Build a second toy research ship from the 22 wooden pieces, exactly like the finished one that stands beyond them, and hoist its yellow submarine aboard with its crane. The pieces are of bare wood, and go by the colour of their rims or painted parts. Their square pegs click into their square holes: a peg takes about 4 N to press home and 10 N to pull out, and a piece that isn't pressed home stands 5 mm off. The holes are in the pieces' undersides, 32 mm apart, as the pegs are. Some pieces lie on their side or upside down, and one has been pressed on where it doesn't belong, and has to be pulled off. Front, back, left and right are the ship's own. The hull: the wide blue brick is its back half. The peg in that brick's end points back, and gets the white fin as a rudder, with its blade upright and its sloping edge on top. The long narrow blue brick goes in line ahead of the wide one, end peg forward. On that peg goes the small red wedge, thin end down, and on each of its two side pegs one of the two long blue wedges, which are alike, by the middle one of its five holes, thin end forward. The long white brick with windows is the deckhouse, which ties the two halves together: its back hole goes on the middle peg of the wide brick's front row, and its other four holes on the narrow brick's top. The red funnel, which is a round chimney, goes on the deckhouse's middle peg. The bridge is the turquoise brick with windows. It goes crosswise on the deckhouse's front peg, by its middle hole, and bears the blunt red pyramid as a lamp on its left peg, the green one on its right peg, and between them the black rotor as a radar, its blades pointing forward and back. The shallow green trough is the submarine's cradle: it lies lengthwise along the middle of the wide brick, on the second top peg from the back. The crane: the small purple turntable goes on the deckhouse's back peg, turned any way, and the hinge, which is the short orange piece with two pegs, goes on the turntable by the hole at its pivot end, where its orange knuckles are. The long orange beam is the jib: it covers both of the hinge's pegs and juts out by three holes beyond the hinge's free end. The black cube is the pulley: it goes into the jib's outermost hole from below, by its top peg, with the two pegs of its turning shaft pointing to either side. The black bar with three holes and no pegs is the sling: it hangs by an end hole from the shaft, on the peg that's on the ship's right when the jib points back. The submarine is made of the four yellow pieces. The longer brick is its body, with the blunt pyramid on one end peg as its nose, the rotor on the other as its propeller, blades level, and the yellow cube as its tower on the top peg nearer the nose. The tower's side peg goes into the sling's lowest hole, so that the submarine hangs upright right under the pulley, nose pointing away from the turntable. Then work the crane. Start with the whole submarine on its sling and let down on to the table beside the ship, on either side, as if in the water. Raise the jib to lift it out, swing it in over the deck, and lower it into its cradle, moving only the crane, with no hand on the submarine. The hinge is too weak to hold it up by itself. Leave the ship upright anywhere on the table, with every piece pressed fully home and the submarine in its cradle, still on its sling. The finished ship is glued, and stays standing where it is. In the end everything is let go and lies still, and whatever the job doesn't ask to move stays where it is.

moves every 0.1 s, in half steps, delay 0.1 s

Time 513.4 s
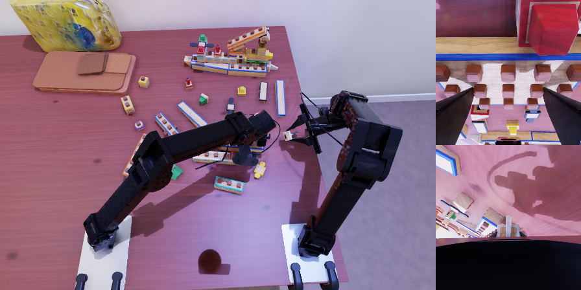C562 R559701365429570508473462588031 L521704368504587550600500491077

R485528506469530502490
R487528505469530502490
R487528505471530501490
R485530506471530501490
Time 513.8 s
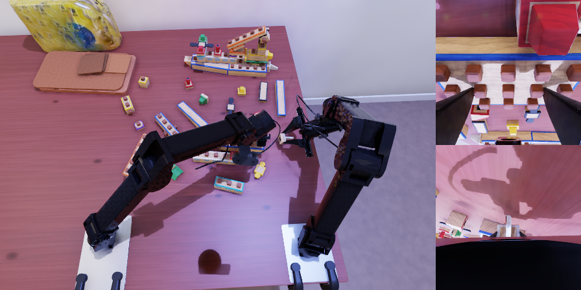C562 R556706365428569507491481598031 L521704368504587550600500491077

R483524506471528501490
R483518506473526501490
R489510505481518499490
R491506504491510498490
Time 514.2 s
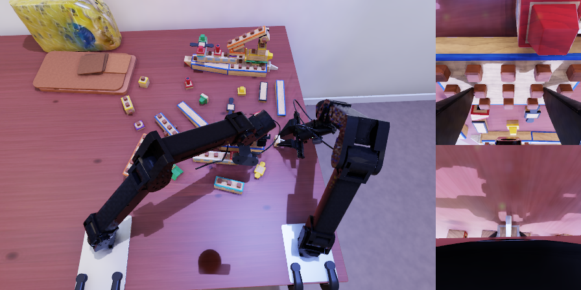C562 R552710365428569506506498600031 L521704368504587550600500491077

R489504505
R489502505
R487500505501502498490
R487500505
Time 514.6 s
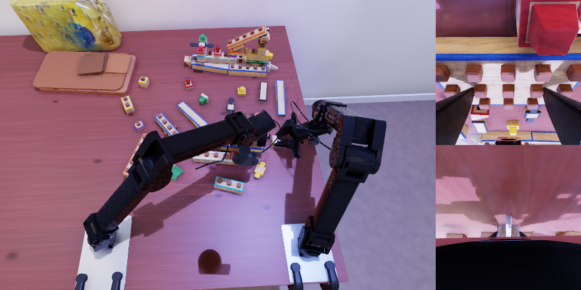C562 R549710365428569506508501600031 L521704368504587550600500491077

R491500504
R497500505
R503500503
R503500503
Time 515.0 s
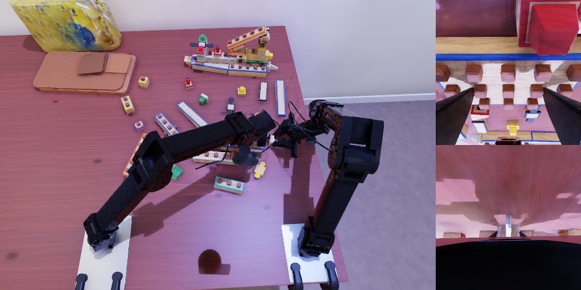C562 R548710365427568506509501600031 L521704368504587550600500491077

R503500503
R503500503
R505500503
R504502501
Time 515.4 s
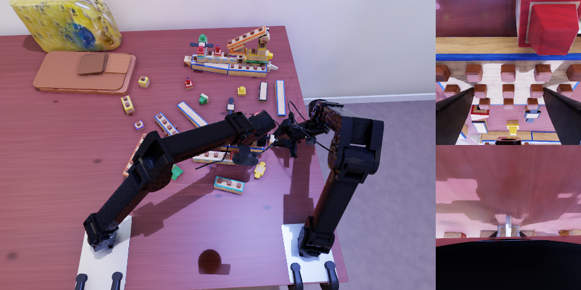C562 R548710365428569506509500600031 L521704368504587550600500491077

hold
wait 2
R498500500498500500490
R496498501
R494500500
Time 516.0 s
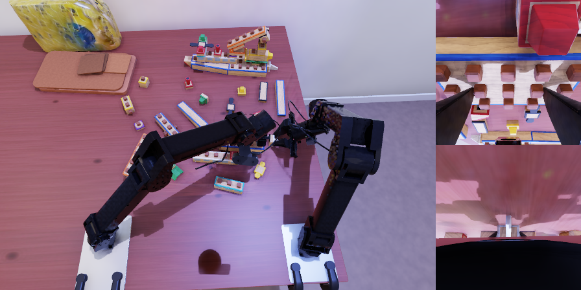C562 R548710366429570506509500600031 L521704368504587550600500491077

R491502498
R492500500
R492500502
R490500502
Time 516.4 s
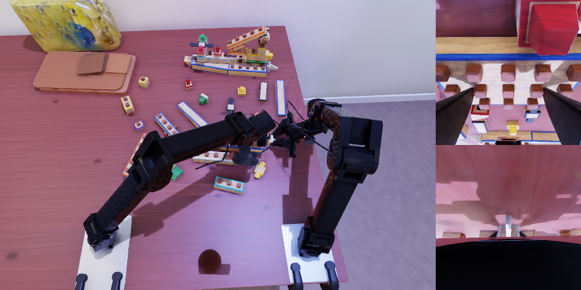C562 R546710366429570506508500600031 L521704368504587550600500491077

R490500501
R488498501 L502502500
R486498501 L504504499
R484498500 L509504496499502496490
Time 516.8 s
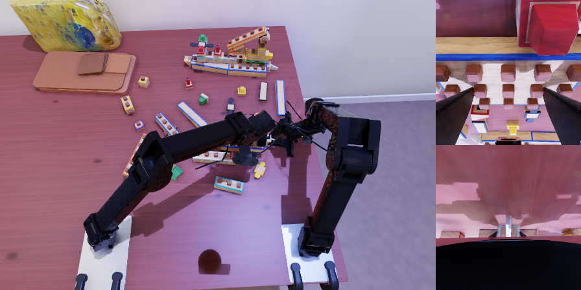C562 R544710366429570506508500600031 L521704368504587550600500491077

R482496501499498504490 L517506494497504495490
R477494500500498506490 L521504493498504492490
R475492500500498508490 L527502491498504490490
R477492500500498508490 L527502491498504490490
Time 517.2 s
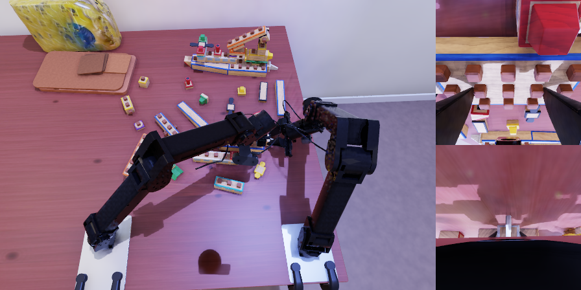C562 R543710366430571506509500600031 L521704368505586550600500491077

R481492499500498508490 L527502491498504490490
R487494499500498506490 L519504493497504495490
R492496500 L513506493
R496496499501498504490 L507508494498502499490
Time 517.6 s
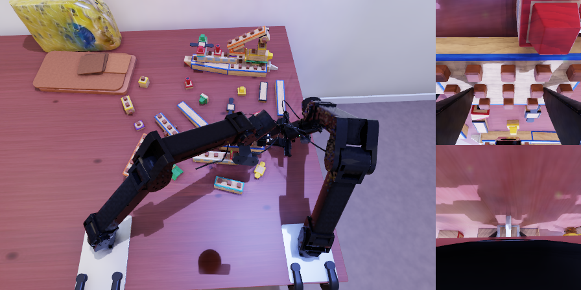C562 R543710366430571506509500600031 L521704368505586550600500491077

R498496499 L507508494
R500498498 L503504497
R504500499500500502490 L500500500498500500490
hold
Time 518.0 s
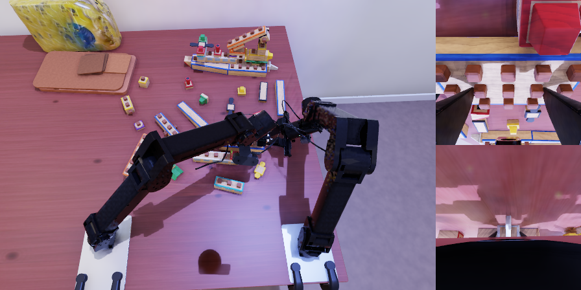C562 R543710366430571506509500600031 L521704368505586550600500491077

hold
hold
hold
hold
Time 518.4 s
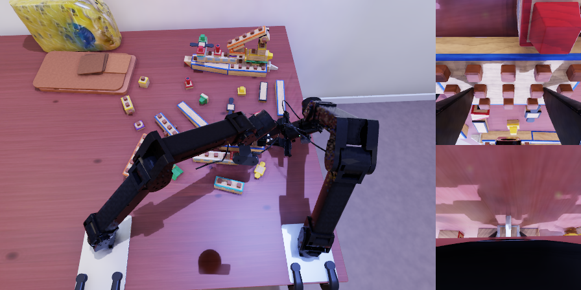C562 R543710366429571506509500600031 L522704368505586550600500491077

hold
R500500498498500500519
R500500498498500500519
R500500498498500500515
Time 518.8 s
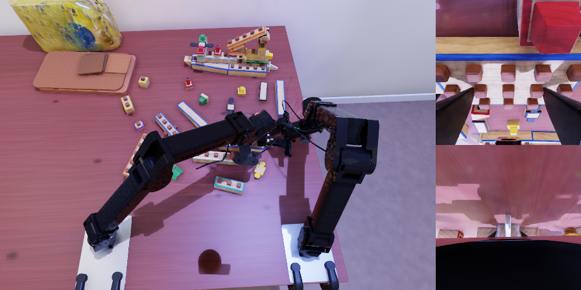C562 R543710366428569505508501600047 L522704369505586550600500491077

R503502503
R503502503
R502502501
R502502501
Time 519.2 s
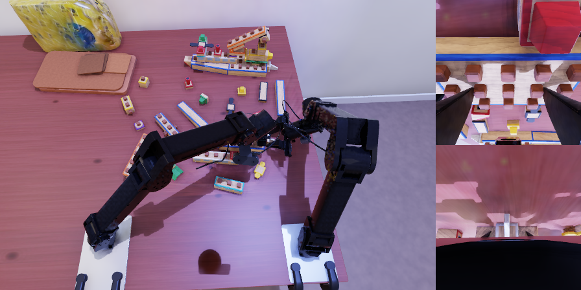C562 R543710366428569505508501600048 L522704369505586550600500491077

R523484500
R541464498501500496500
R533450475
R515444453500496498500
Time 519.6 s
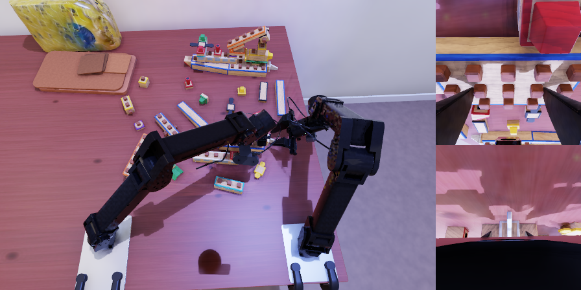C562 R549705365430571507510500600048 L522704369505587550600500491077

R503448448500494500500
R498452445500494500500
R495452441500494500500
R493452440
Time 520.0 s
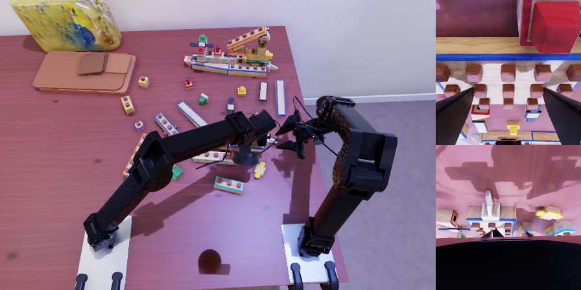C562 R548695355429571505506499600048 L522704369505587550600500491077

R493444430498494500500 L500472500
R492434418498494500500 L500446500
R491428409498494499500 L498426499499492496490
R490428410498494499500 L497408505504484493490
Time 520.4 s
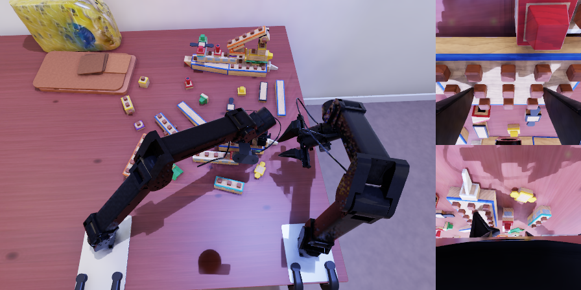C562 R547682341429571503503499600048 L521701366505590543600499491077

R494456442496494501500 L489416507503470487490
R497486474 L478434503499462486490
R501500496 L470450497497458486490
L469454493497456486490
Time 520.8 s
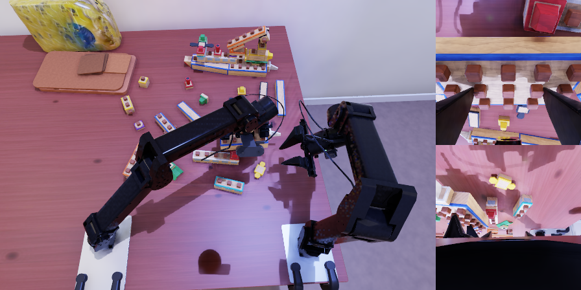C562 R546677334429570500500501600048 L519693365504593537599492511077

L466452490498456484490
R500496498 L466446488500456484490
L466448488500456484490
L466454486499456486490
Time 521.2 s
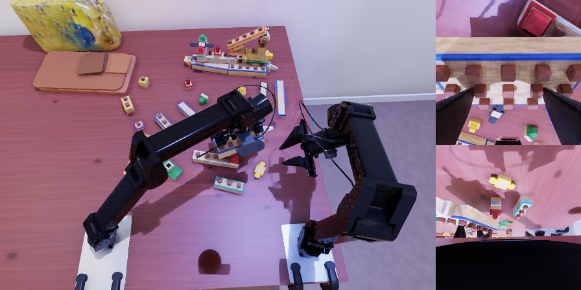C562 R546677334429570500500501600048 L513690360502596529592487537077

L466456486497456486490
L466456486499456488490
L464456487499456488490
L466458486499456490490
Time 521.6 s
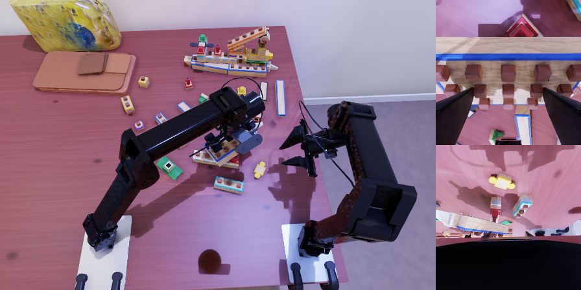C562 R546677334429570500500501600048 L507687355500598520578487561077

L466458488498454490490
L466460488498454492490
L464460487498454492490
L466462486499456494490
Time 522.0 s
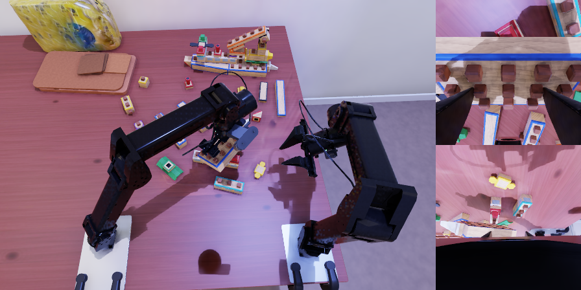C562 R546677334429570500500501600048 L501685350499599512558491581077

L466462486499456494490
L466464486499456494490
L466464486499456496490
L467464484499456496490
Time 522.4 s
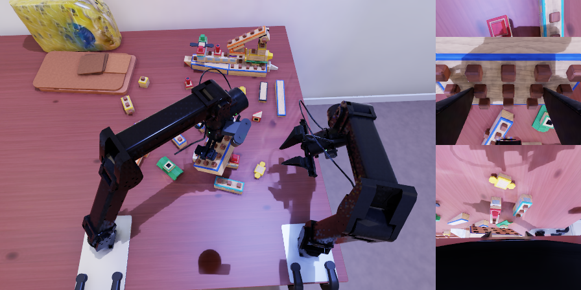C562 R546677334429570500500501600048 L496682345499600503533497594077

L469466483500456498490
L469468483498456499490
L469470483498456499490
L470472481498456500490
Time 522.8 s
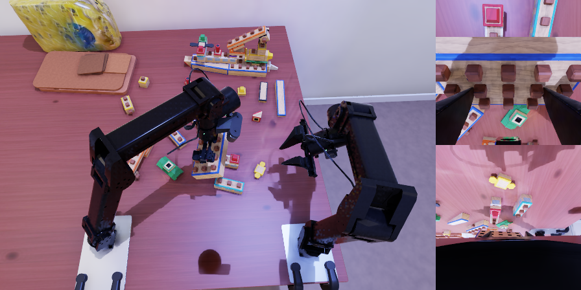C562 R546677334429570500500500600048 L491680340499600495506505600077

L474474478498456500490
L476478477499456502490
L476480477497456503490
L478482477497456505490
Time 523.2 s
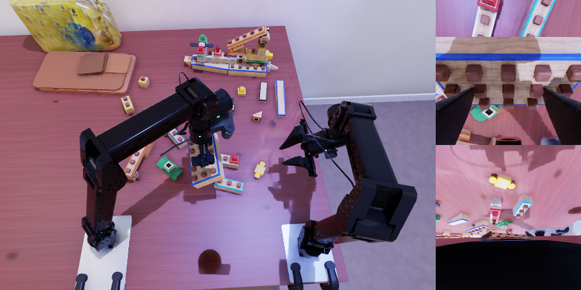C562 R546677334429570500500500600048 L487679334499599486479513597077

L479486472497456505490
L480488470497458505490
L484490471498458507490
L488492470498460507490
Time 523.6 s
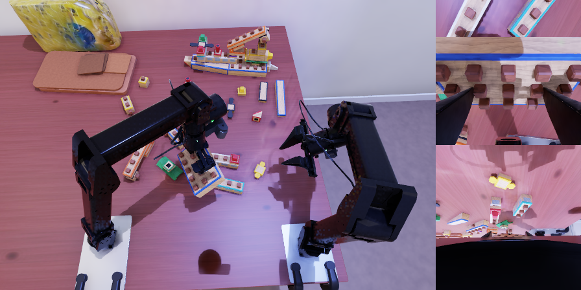C562 R546677334429570500500500600048 L484680327499597477453520586077

L490496468496460509490
L489496466496460509490
L491500465495460512490
L493500465495460514490
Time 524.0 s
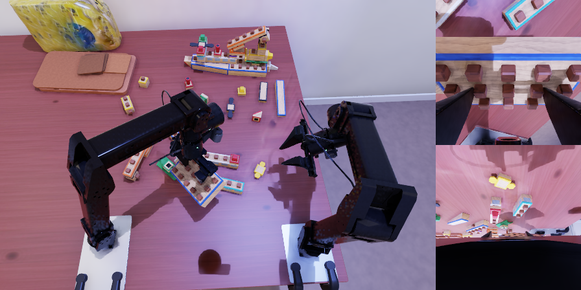C562 R546677334429570500500500600048 L482682319499595468431523569077

L493502463496462516490
L491502463498462515490
L491502465498462517490
L492502467496462517490
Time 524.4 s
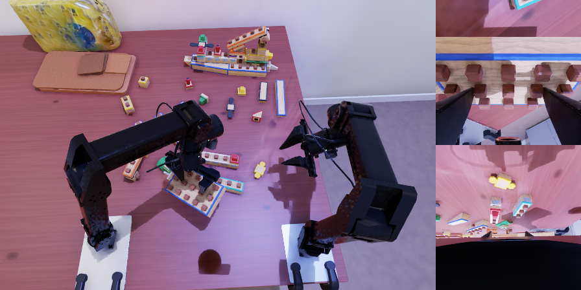C562 R546677334429570500500500600048 L482685311498591459414519547077

L493506471497462519490
L492510475497464519490
L493514481499464519490
L493516487499464519490
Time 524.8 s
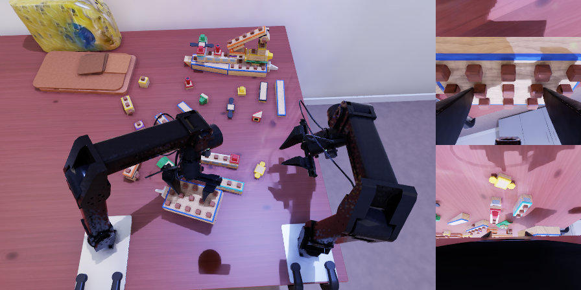C562 R546677334429570500500500600048 L481689305498587451403510523077

L494516493499468519490
L496518499500474516490
L495522503505486511490
L493524506507494504490
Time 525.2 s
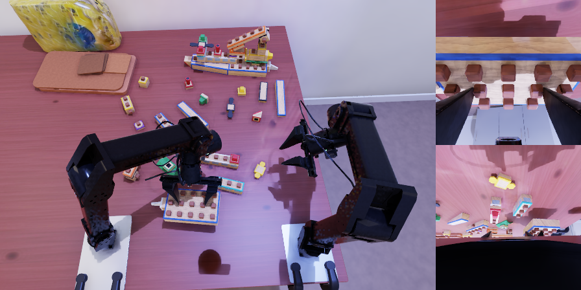C562 R546677334429570500500500600048 L481694303499585447400502506077

L494524508509500502490
L494524508509502502490
L494520508509502502490
L494516508509502502490
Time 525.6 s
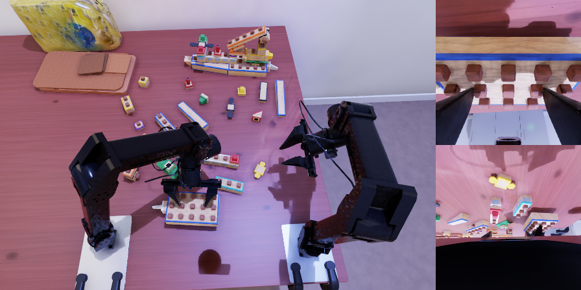C562 R546677334429570500500500600048 L481700303499585447400502504077

L496512507509504502490
L494504508507504502490
L493504506507504502490
L493506506509502502490
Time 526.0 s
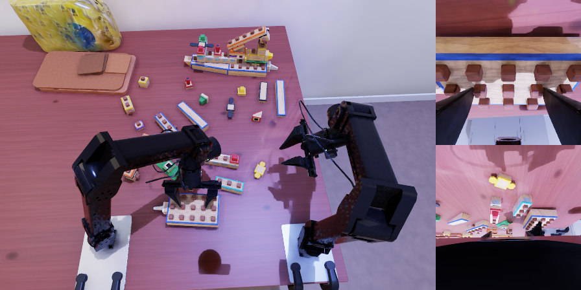C562 R546677334429570500500500600048 L481703303499584446400502504077

L493508506509504502490
L494508508509504502490
L494508508509504502490
L494506510509504502490
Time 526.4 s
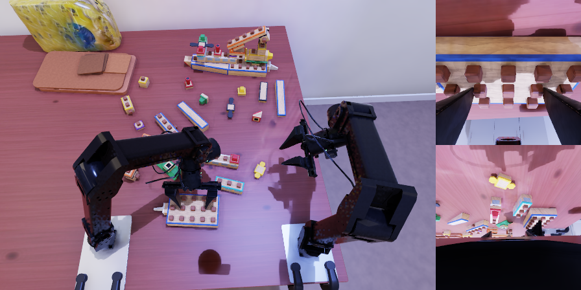C562 R546677334429570500500500600048 L481704302500584446400502504077

L494504510509504502490
L494504510509504502490
L494504510511504501490
L494504510511504501490
L494504510511504501490
L494504510511506501490
L494504510511506501490
L494504510511506501490
L494504508509504502490
L494504508509504502490
L494504508509504504490
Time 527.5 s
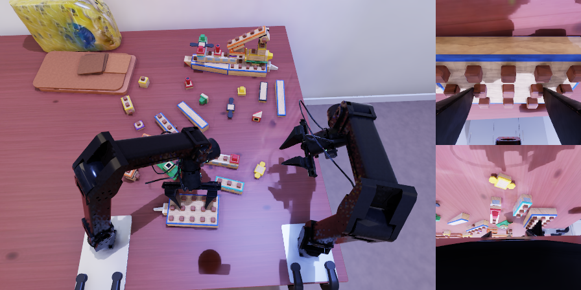C562 R546677334429570500500500600048 L481704302500584446400502503077

L494504508507504504490
L494504508507504502490
L494504510507504502490
L494502510507504502490
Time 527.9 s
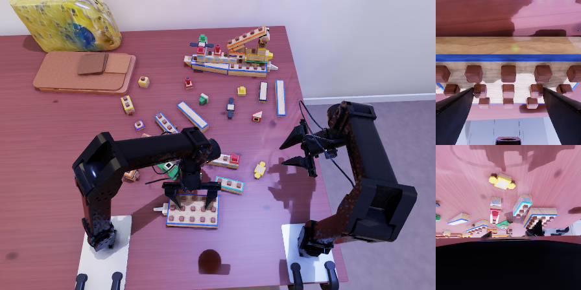C562 R546677334429570500500500600048 L481704302500585447400502504077

L494502508507504502514
L494504510507504502512
L496502509504502501510
hold
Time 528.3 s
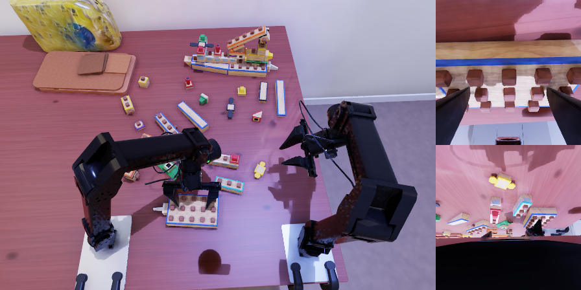C562 R546677334429570500500500600049 L481705303498586450400501506087

hold
hold
hold
R492504510505494495513 L504474507495498497500
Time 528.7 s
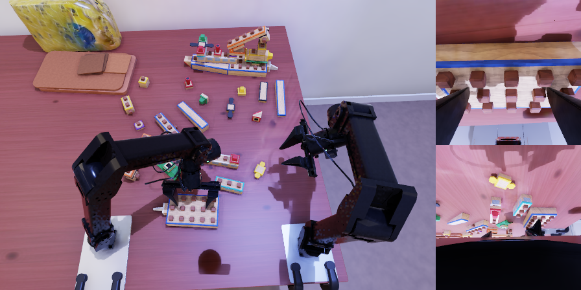C562 R546677334429570500500500600049 L480705304497587450400501506087

R487508522510488489513 L508450516492498494500
R481514538516480483506 L510454514495512489500
R477520547519476479500 L509470504500528485500
R476522551523472476500 L513482501506536484500
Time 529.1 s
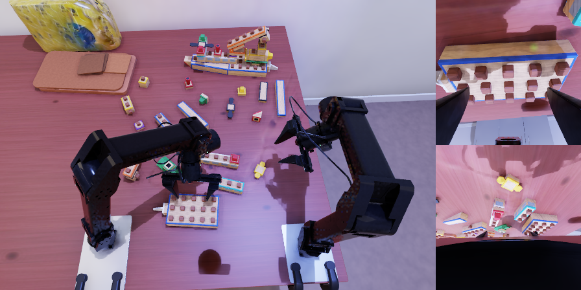C562 R542679339436577497486492599061 L481698308498587451401506514087

R476522551525472475500 L516486504510536483500
R476522553525472475500 L520490507510536481474
R476522553525472475500 L525492508510538481474
R476522553525472475500 L529494509509538479486
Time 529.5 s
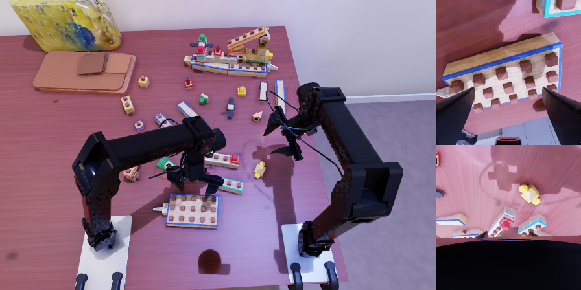C562 R537682348450586498466482592061 L484697310496591460408512537063

R476522553525472475500 L529496509509538479500
R477520555525472475500 L529498509510538481500
R477520555525472475500 L529496509510538481500
R475522558525472475500 L529496509509538479500
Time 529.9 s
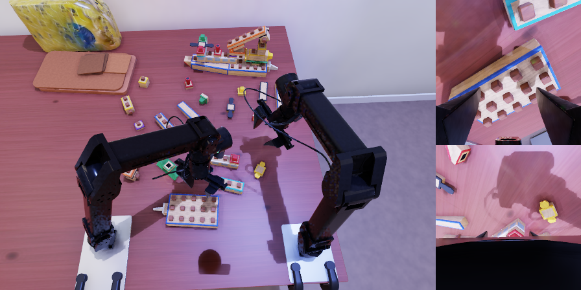C562 R532686358463593503446476581061 L487697313496595468422517560062

R475522558525470475500 L531496509509538479500
R475522558527470475500 L533496508509538479500
R477520555527470475500 L533496508509540479500
R475520558527470475500 L531496509509540479500
